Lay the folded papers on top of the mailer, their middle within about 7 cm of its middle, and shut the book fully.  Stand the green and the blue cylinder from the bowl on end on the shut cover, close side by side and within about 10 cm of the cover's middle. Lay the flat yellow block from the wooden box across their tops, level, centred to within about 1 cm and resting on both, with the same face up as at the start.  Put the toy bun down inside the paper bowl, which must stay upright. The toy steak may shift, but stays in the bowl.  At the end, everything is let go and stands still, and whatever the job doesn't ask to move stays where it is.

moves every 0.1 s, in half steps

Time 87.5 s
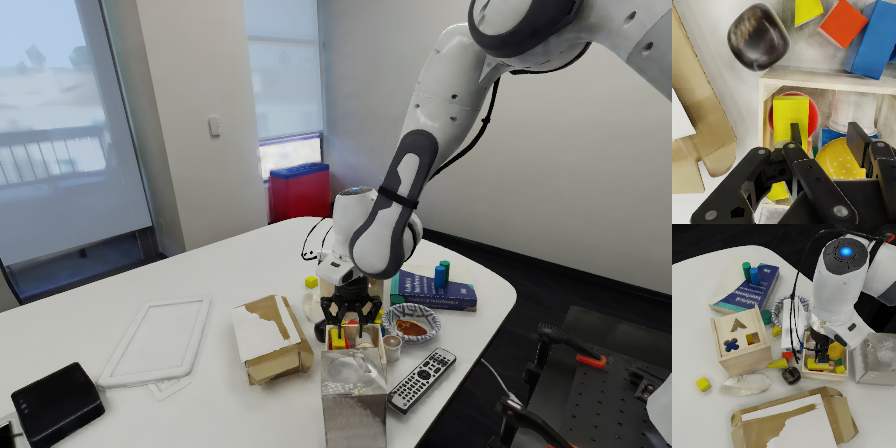C521 R505635423494600500600506507041e568481386

R504500498498500498487
R506502498498500498493
R506502498498500498495
R506504498
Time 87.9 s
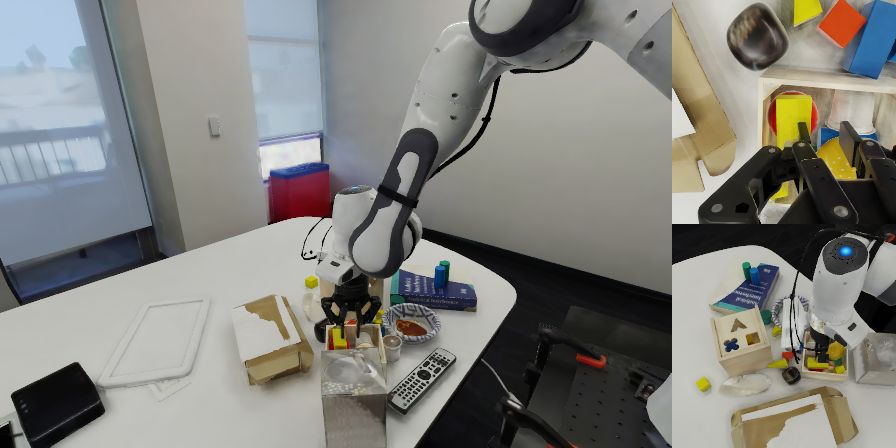C521 R505635423495600499600505507031e568481386

R502502498
hold
hold
hold
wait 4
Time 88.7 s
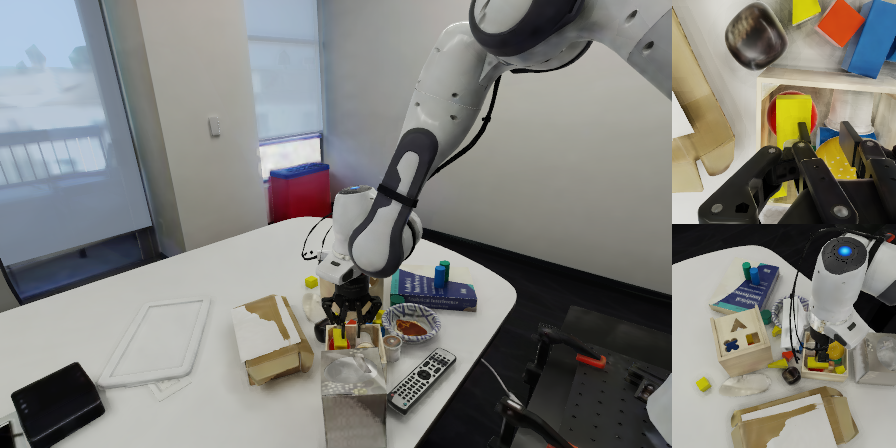C521 R505635423495600499600505507031e568481386

R498488498500500500513
R494472498500500498513
R480472498502500494510
R466474500502502490500
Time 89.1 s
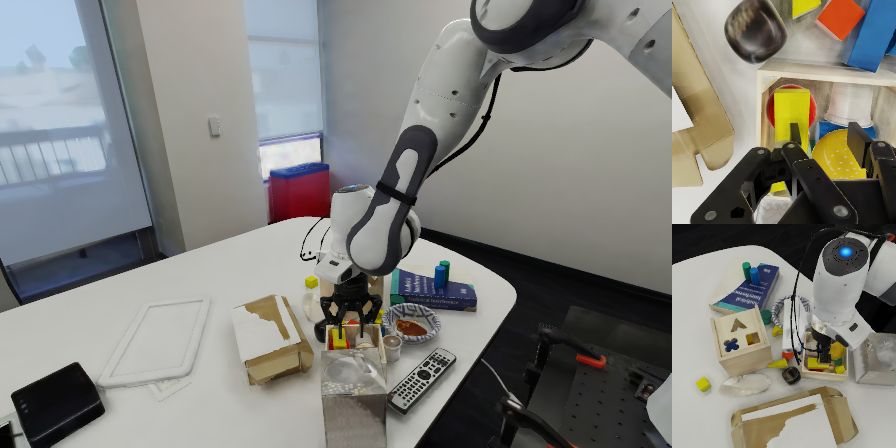C521 R505634422497600498600503508044e568480386

R468478504504502492500
R470484508504504496500
R478490512506504498500
R486492516506504500500
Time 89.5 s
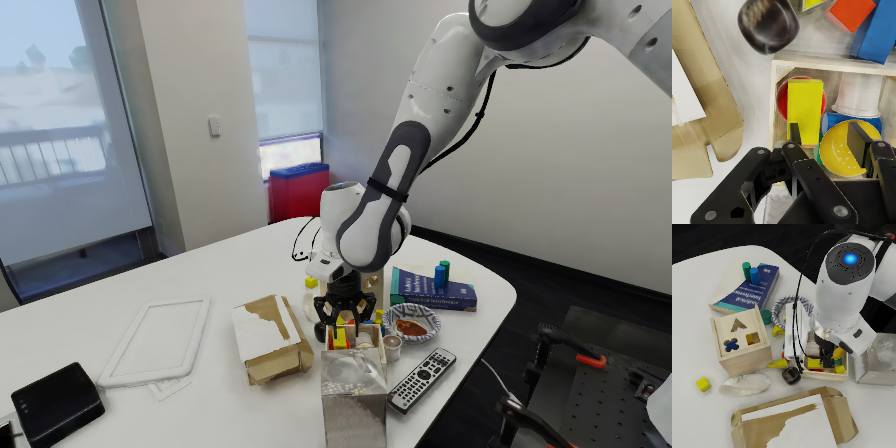C521 R503633420500600497600500509044e567479384

R488494518506506500500
R488494520506506500500
R490494518506504500500
R494496512
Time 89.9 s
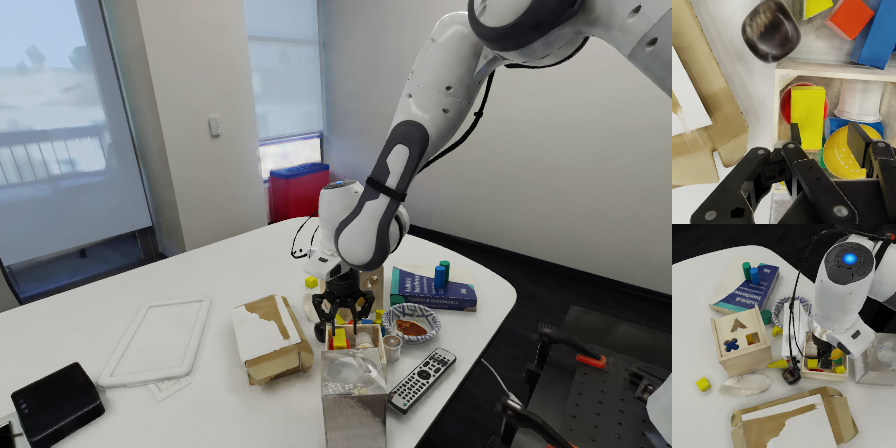C521 R501632422500600499600501506044e566479384

R496498506
hold
hold
hold
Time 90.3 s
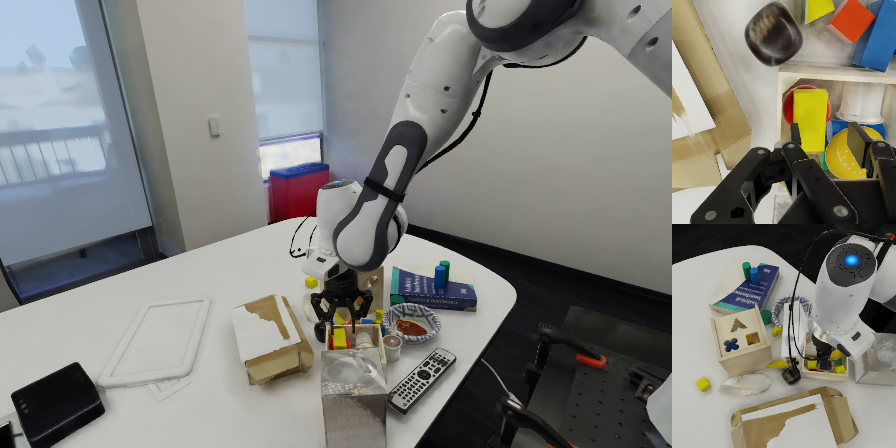C521 R501632422500600500600500506044e565479383

hold
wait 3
R514506500500498504530
R528510502500498508530
R534516502500496510528
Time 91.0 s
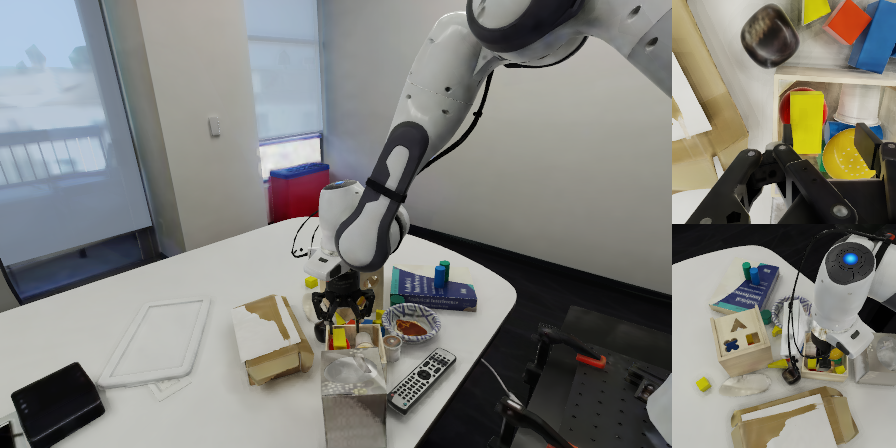C521 R502632423499600500600501505059e566480383

R536520500498496510519
R526524498498496508510
R512526496498496508500
R502522494500494506500
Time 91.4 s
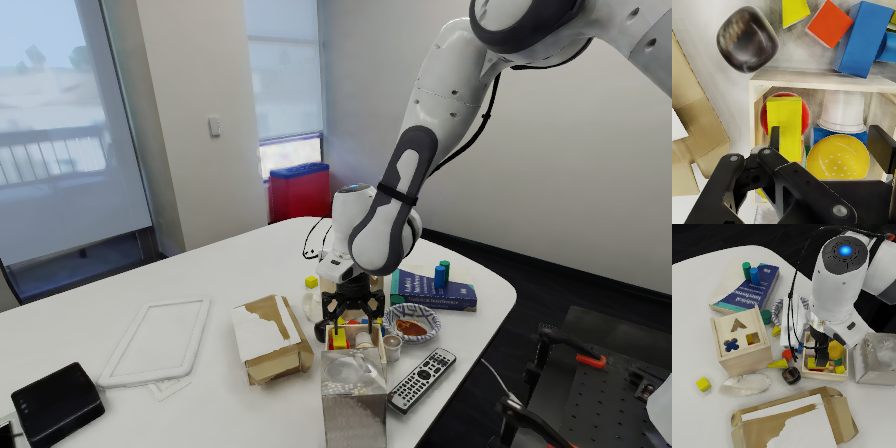C521 R507635423497600500600503505074e568480385

R496516494500494506500
R496512496500496506500
R496510496500496506500
R498508496500496504500
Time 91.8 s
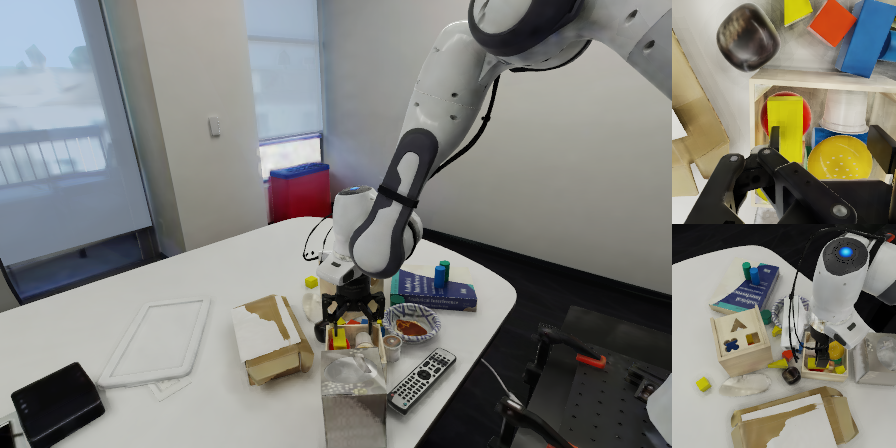C521 R506635423497600500600503506074e568481386

R498508496500496504500
R500508496
R500506498
hold
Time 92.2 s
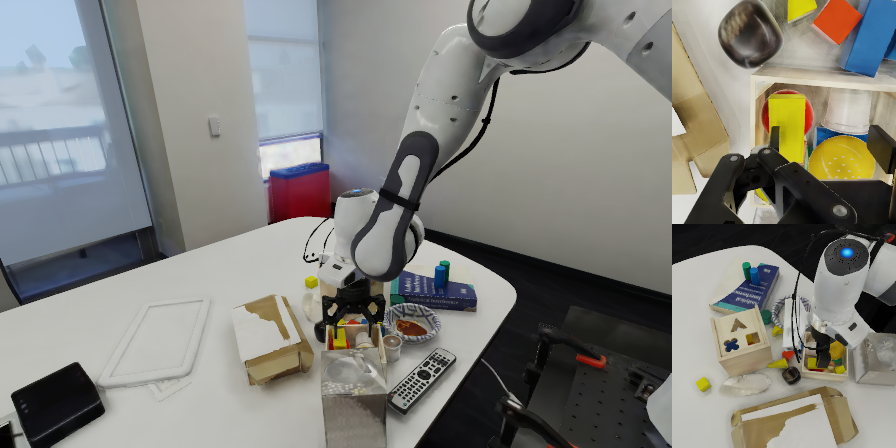C521 R506637423495600500600505507074e568481386

hold
hold
hold
hold
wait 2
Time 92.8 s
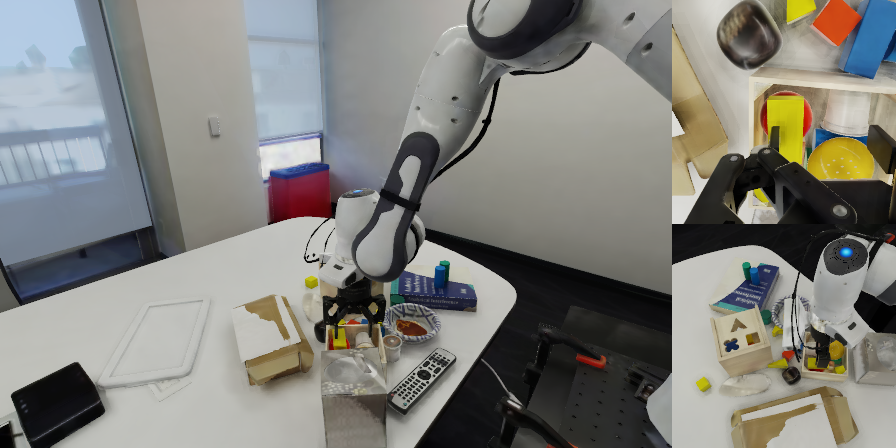C521 R506637423495600500600505507074e568481386

hold
hold
R500498500498500500493
R500498500498500500493
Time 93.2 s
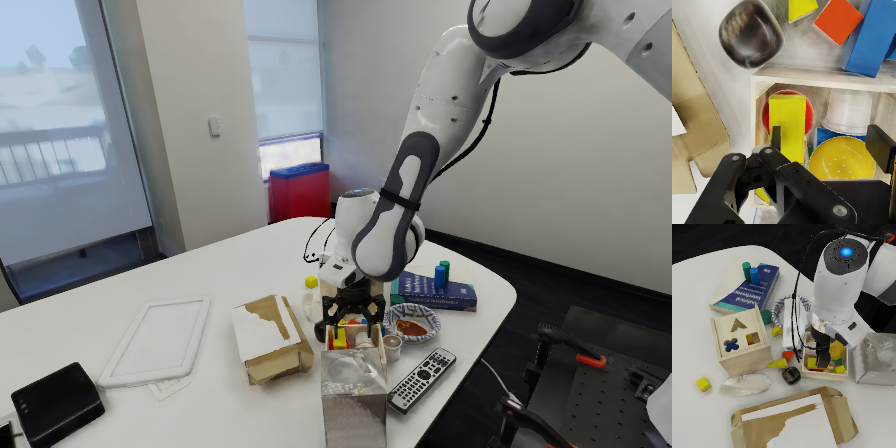C521 R506637423494600499600506507069e568481386

R502500500500500500495
hold
hold
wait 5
R500498502500500498493
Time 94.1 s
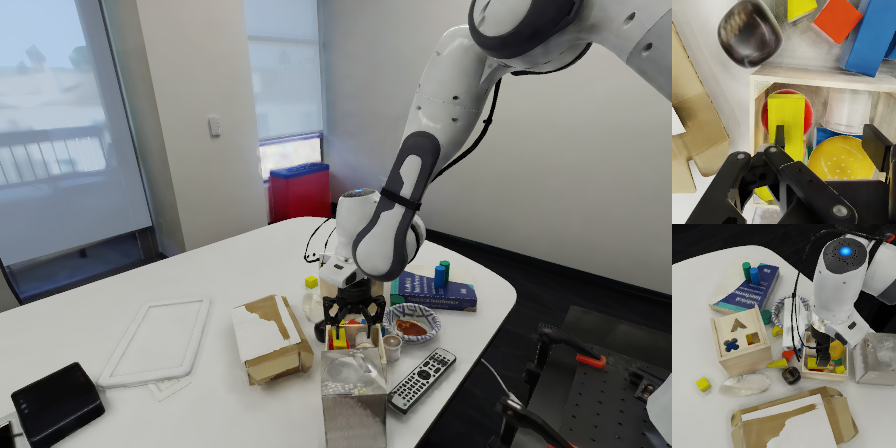C521 R506637422494600499600506507066e568481387

R500496502500500500493
R500496502500500500488
R502496500500500498493
R502496500500500498488
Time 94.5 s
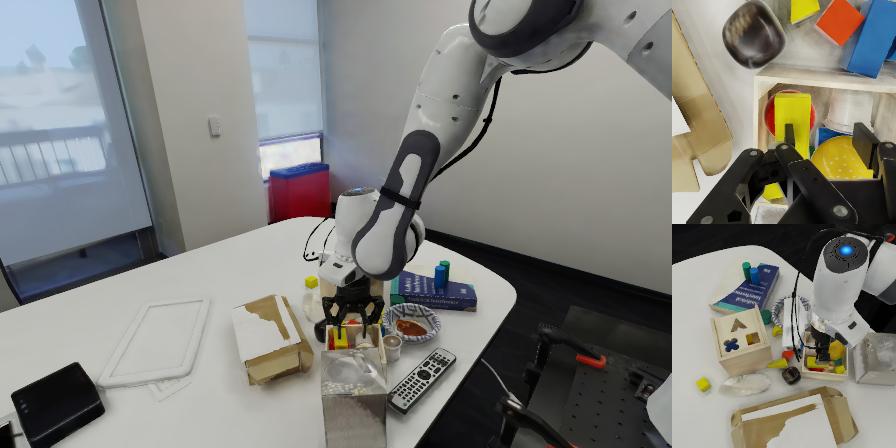C521 R506636423494600500600506508052e568481386

R504498500500500498494
R504498500500500498488
R506500500498500498492
R506500500498500498488
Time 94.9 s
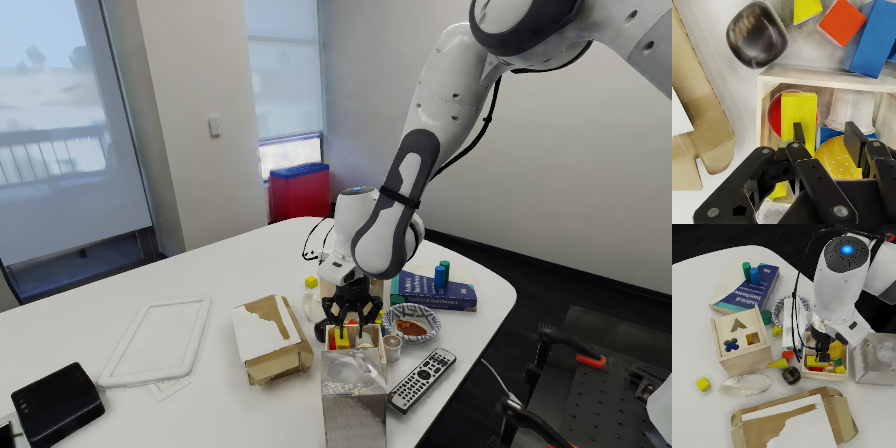C521 R505635423494600500599506508038e568481386

R508502498498500498493
R508502498498500498495
R510504498
R508504498
